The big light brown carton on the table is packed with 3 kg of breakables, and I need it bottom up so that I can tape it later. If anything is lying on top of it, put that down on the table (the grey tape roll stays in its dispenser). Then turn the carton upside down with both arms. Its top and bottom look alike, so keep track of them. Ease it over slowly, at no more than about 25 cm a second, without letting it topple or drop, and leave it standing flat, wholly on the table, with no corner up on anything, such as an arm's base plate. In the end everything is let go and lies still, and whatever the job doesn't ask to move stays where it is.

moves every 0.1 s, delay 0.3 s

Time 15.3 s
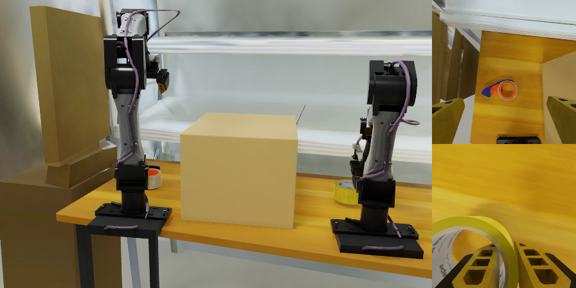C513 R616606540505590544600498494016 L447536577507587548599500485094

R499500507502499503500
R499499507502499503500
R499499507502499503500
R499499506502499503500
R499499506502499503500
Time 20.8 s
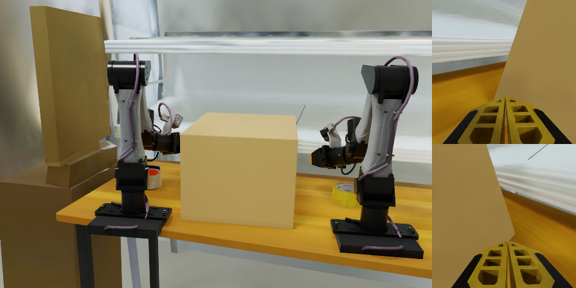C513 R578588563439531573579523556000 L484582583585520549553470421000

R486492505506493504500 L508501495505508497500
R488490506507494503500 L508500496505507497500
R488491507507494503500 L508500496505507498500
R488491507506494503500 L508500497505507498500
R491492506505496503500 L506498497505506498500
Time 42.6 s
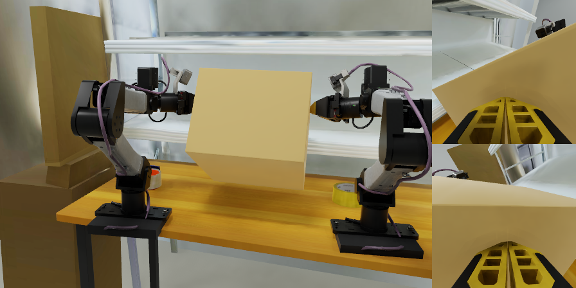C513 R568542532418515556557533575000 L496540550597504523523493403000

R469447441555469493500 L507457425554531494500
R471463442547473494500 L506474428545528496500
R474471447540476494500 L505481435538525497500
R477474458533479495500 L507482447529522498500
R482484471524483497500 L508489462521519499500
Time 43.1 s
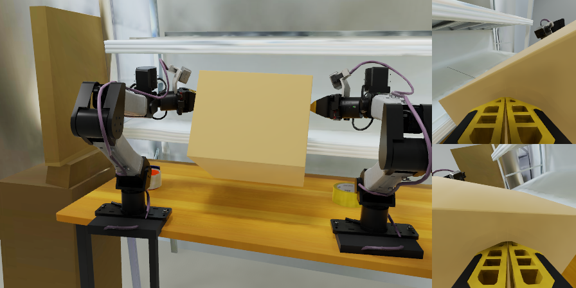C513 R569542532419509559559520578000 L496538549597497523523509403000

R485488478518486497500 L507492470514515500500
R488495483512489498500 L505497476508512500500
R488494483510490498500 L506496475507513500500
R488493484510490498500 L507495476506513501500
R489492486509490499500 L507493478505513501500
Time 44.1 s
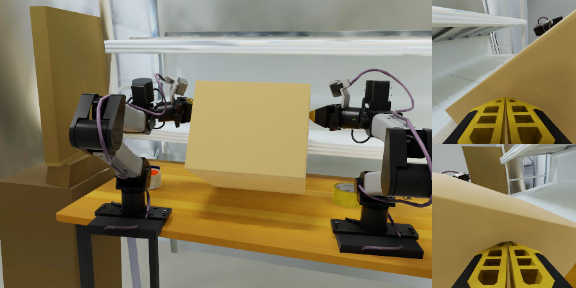C513 R567545528418503557557507582000 L495543545597492521523521405000

R488496484495491500500 L507498475490513503500
R487500481482492501500 L506504471475513506500
R485499475476492502500 L504506464468512506500
R484496470476490502500 L502505459467512506500
R481493465481486502500 L501503453471512504500
R479488462486483503500 L501500450474513502500
R478484461492480505500 L501497450477514501500
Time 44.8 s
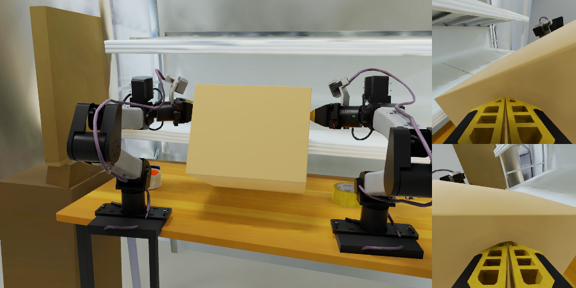C513 R567546526420512559560522577000 L494544541597499523523504403000

R477479461496477506500 L501493450479515499500
R476475461500475508500 L501488453482515498500
R475472461503474510500 L502485453485515496500
R476470463506474511500 L503481457487515495500
R476466465509474512500 L503476460489514494500
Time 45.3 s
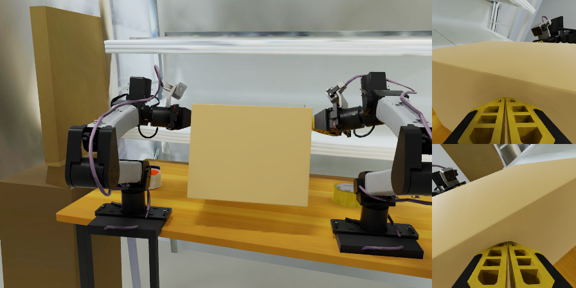C513 R565552519420530553560545566000 L492550532597512522525472407000

R477463469509474514500 L504471466491514494500
R477460472510475515500 L504467470493513493500
R477458476509476516500 L506464474496514492500
R477456478509476517500 L507461477499514491500
R477454481508477518500 L508459478503515490500
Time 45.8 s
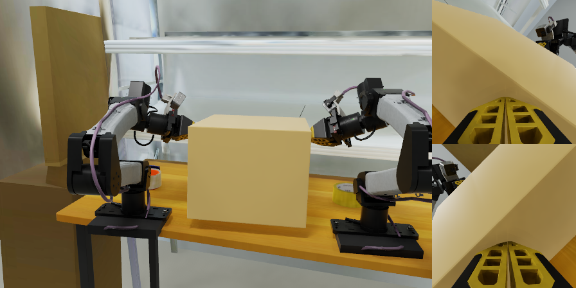C513 R564559513419540543558558558000 L491557526595523521530447421000

R478453482507477519500 L509458477505516488500
R478449484506478520500 L511455476508518486500
R477450484504478521500 L511455475508518486500
R479455485504481519500 L511459478504517488500
R482459486504484518500 L511463480500515490500
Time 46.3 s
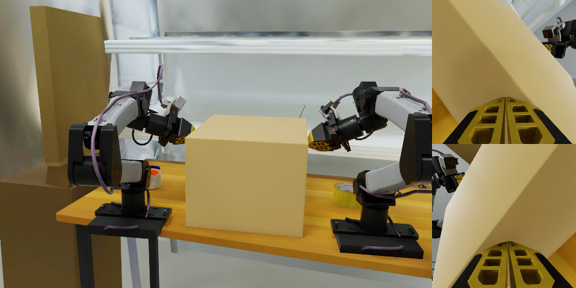C513 R562562511417546533556566549000 L489560525592532521537437432000

R486466484501488515500 L509470481497513493500
R489473483498492512500 L507476483495509495500
R493480481496495508500 L504483484492507498500
R497487480493498505500 L502489484491504501500
R497488481494498505500 L503489485492505500500
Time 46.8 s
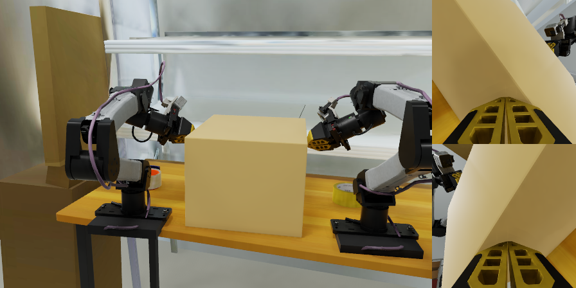C513 R562562511417549528556571543000 L489560525590538520541435436000

R496490483495497506500 L503490486494505498500
R495491486497497505500 L504491488494505496500
R496492489499497505500 L504491488495504496500
R496492490499497504500 L504491489496505496500
R497492491499498504500 L504491490496504496500
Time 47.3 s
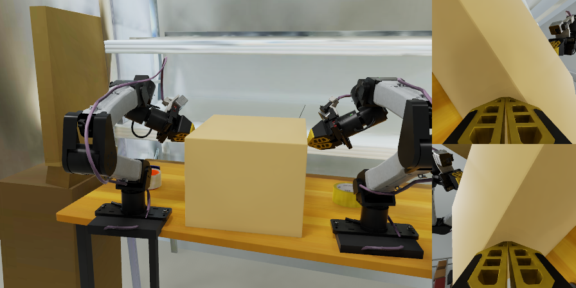C513 R562561508417549525555574539000 L489560524589542518544434439000

R496492491500497504500 L504490490496504496500
R497492492500498504500 L504490490496504496500
R497492492500498504500 L504490490496504496500
R497492492500498504500 L504490490496504496500
R497492492500497504500 L504490490496504496500
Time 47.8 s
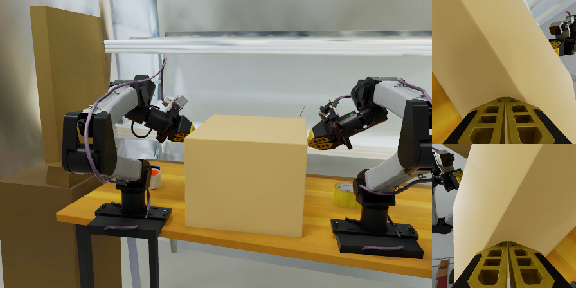C513 R562561507417549525555574539000 L489560524589542518544434439000

R497492492500497504500 L504491490497504496500
R497492492500497504500 L504491491498504496500
R497493493501498503500 L504491492498505496500
R497494494501498503500 L504491492499505495500
R497494495501498503500 L504492492499505495500
R498495496500499503500 L504492492500505495500
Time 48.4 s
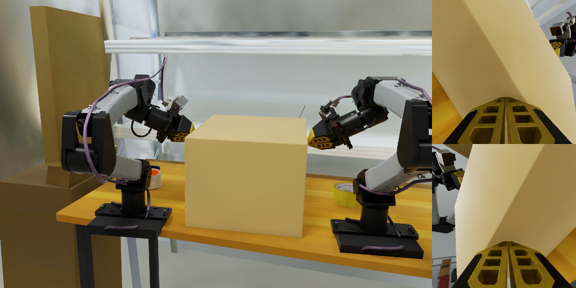C513 R562560506416549524554575538000 L489559524589543517544433441000

R498495496500499503500 L504492492500505495500
R498495496500498503500 L504491492500505495500
R497495496500498503500 L504492492500505495500
R497495496500498502500 L504492492500505495500
R498495496500498502500 L504492492500505495500
R498495497 L504492492500505495500
R498495497 L504492492500505495500
R498495496 L504492492500505495500
R501500498497501500500 L502496496497503498500
R505504499494504497500 L501500500495501502500
R507504500494506497500 L499499502495499501500
R508504500495507497500 L497499504497497501500
R511502502497511497514 L493498508500492502514
R514500502498513496508 L489497511501489504508
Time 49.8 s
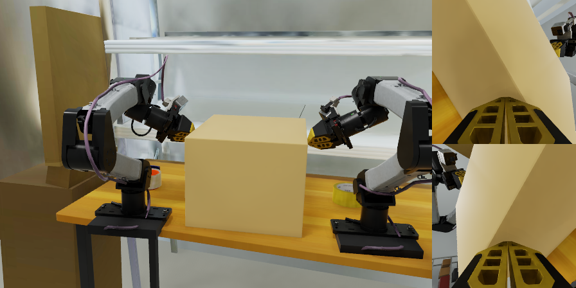C513 R562560506416549524555575537000 L488559523588545515545431444000

R520497503500516492509 L484494516504486509510
R523495504500516488500 L480492519506484512500
R526494504501514482510 L476493521508484518511
R527494504501512479507 L473496523508483522508
R529494505500511477522 L471496524507484524523
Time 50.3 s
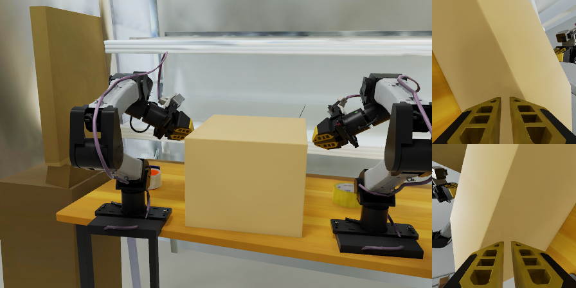C513 R568559509425553539564572525011 L486556526584547525553432449012

R532496506498512476519 L469497526507483524519
R534497507497512476529 L467497527505482523529
R534497507496512477520 L466497526504482522519
R525500504496509483511 L473499520503486517510
R523501503495508486520 L475498518502488515519
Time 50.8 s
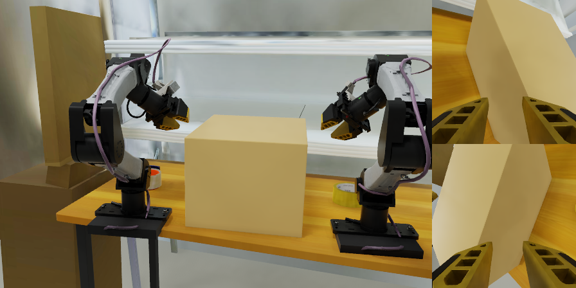C513 R576554512444566550581555518041 L479552532569559541572449452043

R522501502495508487519 L477499517502489514519
R522498503495508488510 L477496517502489514510
R517499502496506491500 L481498514502491512500
R515500500496505492500 L482498512502492510500
R513501499496505492500 L483499511502492509500
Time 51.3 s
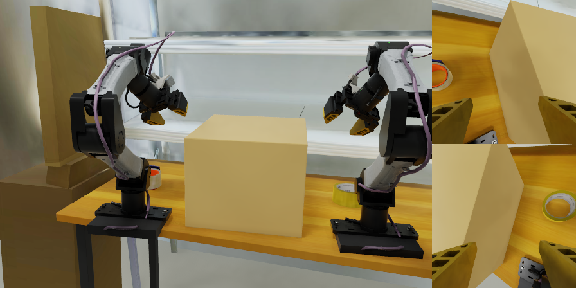C513 R585551515464576554592538508074 L472550538553568551585463462075

R513499500497504492500 L484498512502493509500
R514499501497505492500 L484497513502493510500
R511500500497504494500 L485497512502493509500
R511500500497504494500 L485498511502493509500
R510499499497504494500 L485498510502493508500
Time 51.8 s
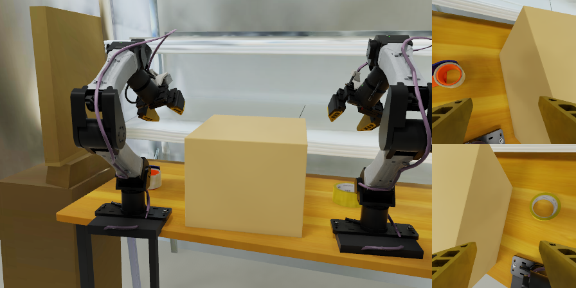C513 R589550516472580554595531504074 L469549540546571553588468466075

R508500499498503495500 L487498509502494507500
R506501498498502497500 L489499508502495506500
R505502498498502498500 L491500507502496505500
R504502498498501498500 L491500507502496504500
R503502498 L492500507502496504500
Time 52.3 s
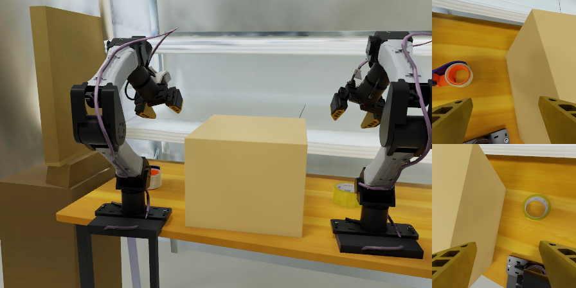C513 R591549517478581554597526501074 L467548541541573555591473469075

R503502498 L492500506502497504500
R503502498 L492500506502497504500
R504502498 L492500506502497504500
R504502498 L493500506502497504500
R503501498 L493499506502497504500
R502501499 L494499506501497504500
R502501499 L494499505501497503500
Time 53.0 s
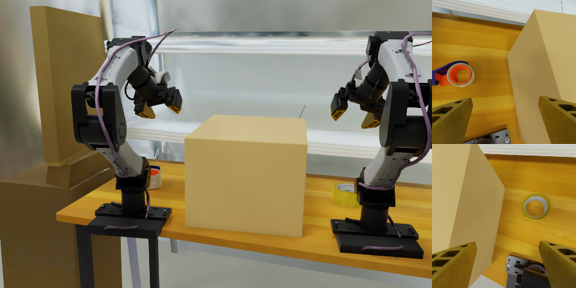C513 R592549516478582553597526500074 L466548542540573556591474469075

R502501499 L494499505501497503500
R502501499 L495499505502497503500
R502501499 L495499505502498503500
R502501499 L495499505501497503500
R502501499 L495499505501497502500
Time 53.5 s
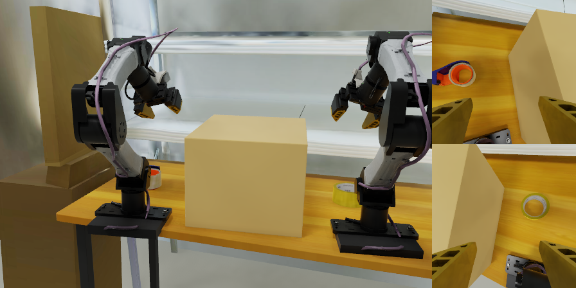C513 R592549516479582553597526499074 L466548542538573556592475470075

R502501499 L495499505502497502500
R502501499 L495499505502497502500
R502501499 L496499505501498502500
R502501499 L495499505501498502500
L495499505501498502500
L496499504502498502500
L497498503
L497498503
L497498504
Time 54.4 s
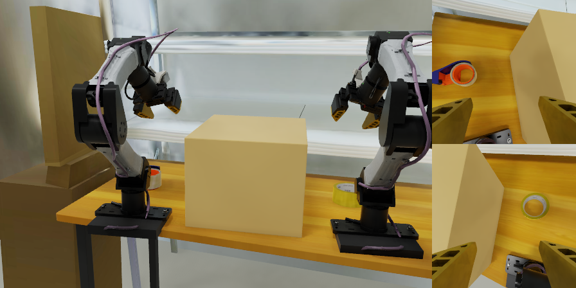C513 R592549516479582553597526499074 L465548542537574556592475471075

L497499503
L497498504
L497498504
L497499504
L497498504
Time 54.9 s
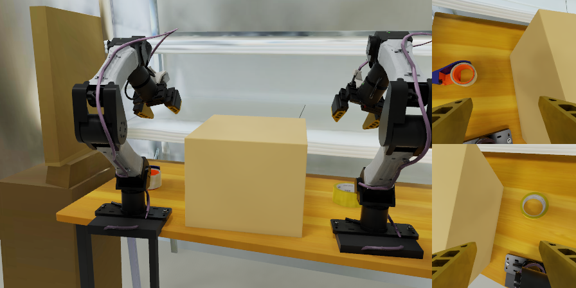C513 R592549516479583552597525500074 L465548542537574556592475471075

L497498504
L497498504
L497499504
L497498504
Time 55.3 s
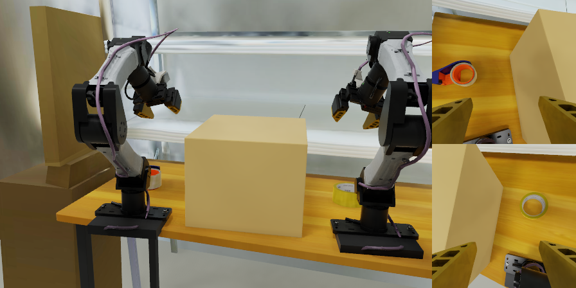C513 R592549516479583552597524499074 L465548542537574556592475471075

done
